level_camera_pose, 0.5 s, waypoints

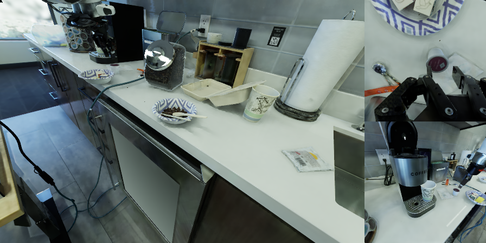R -358 185 824, 12 97 22, -88 0 47, 41. Camera 282, 5 56 82, 100 -10 0
R410546456512597522412500547041

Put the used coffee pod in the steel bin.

R412558458512597522412500547074
